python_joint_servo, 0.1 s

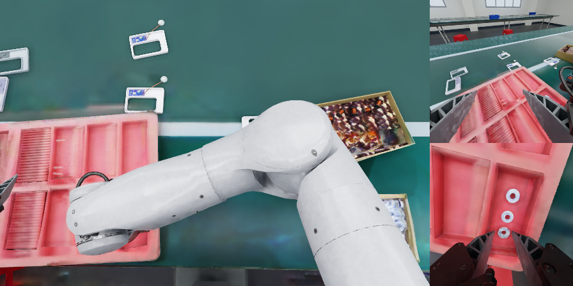R joints -21 -102 -23 -89 160 -3 -72, 173 164 28, 0 0 -100, 27 -96 0, 30. L joints 12 41 25 -121 -61 -4 -27, 262 386 196, 75 -35 -56, -41 -91 1, 83. Camera 119 -15 831, 30 0 -95, 1 -100 0
right.servo_j([-0.371, -1.776, -0.405, -1.560, 2.787, -0.054, -1.260])
right.gripper.move(0.030)
left.servo_j([0.208, 0.721, 0.444, -2.114, -1.057, -0.066, -0.478])
left.gripper.move(0.083)

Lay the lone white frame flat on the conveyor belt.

right.servo_j([-0.367, -1.773, -0.401, -1.565, 2.786, -0.054, -1.259])
right.gripper.move(0.031)
